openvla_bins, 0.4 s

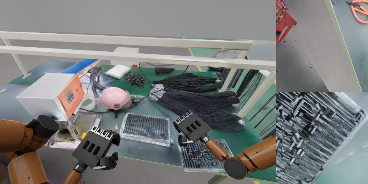R 269 262 771, 3 67 74, -13 74 -66, 29, tips -95 -79 144, -90 -106 146, -66 -123 145, -38 -90 42, -19 -109 35. L -118 297 630, 37 61 71, -17 -70 69, 41, tips -94 77 146, -98 118 149, -73 135 148, -37 90 43, -18 109 35. Base. Head 0 39. Camera 787, 0 -78 -63

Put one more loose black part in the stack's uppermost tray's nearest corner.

140 141 133 127 119 118 49 128 128 128 128 128 128 128 128 128 128 128 128 128 128 128 128 128 128 128 128 128 67 128 128 128 128 128 128 128 128 128 128 128 128 128 128 128 128 128 128 128 128
